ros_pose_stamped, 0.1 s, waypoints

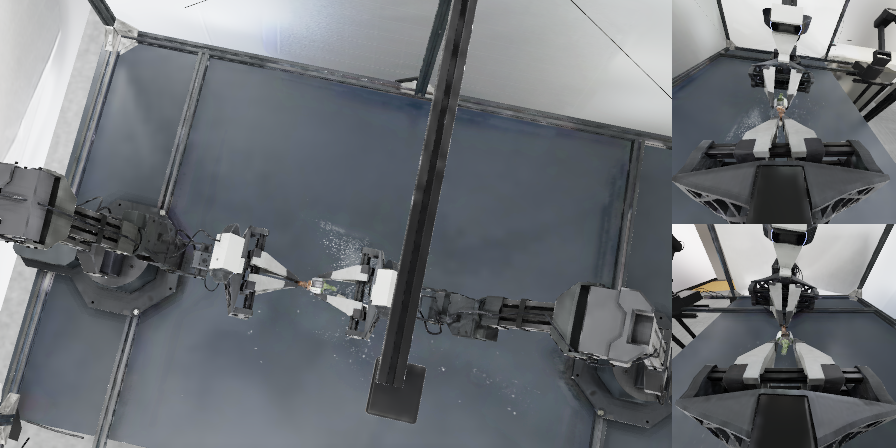R 13 98 114, -2 99 -16, 100 2 1, 24. L 8 154 122, 1 -96 -28, -99 -5 11, 5. Camera -135 39 1444, 19 4 -98, 21 -98 0
right_pose: {position: {x: 0.0129, y: 0.0980, z: 0.1141}, orientation: {x: -0.532, y: -0.544, z: -0.457, w: 0.462}}
right_gripper: {position: 0.0242}
left_pose: {position: {x: 0.0083, y: 0.1539, z: 0.1225}, orientation: {x: 0.601, y: -0.528, z: 0.402, w: 0.445}}
left_gripper: {position: 0.0045}

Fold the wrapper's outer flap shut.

right_pose: {position: {x: 0.0125, y: 0.1001, z: 0.1198}, orientation: {x: -0.532, y: -0.541, z: -0.457, w: 0.463}}
right_gripper: {position: 0.0236}
left_pose: {position: {x: 0.0089, y: 0.1544, z: 0.1219}, orientation: {x: 0.602, y: -0.528, z: 0.400, w: 0.445}}
left_gripper: {position: 0.0000}
